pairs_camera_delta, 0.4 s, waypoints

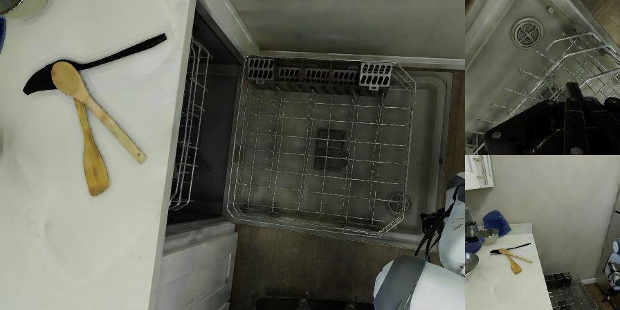R 530 170 1229, -19 -2 98, -82 54 -15, 0. Camera 856, -25 -9 -96

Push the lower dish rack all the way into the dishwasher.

position x=+9 y=-1 z=+50 rotation rx=+1.8 ry=-0.5 rz=-0.9
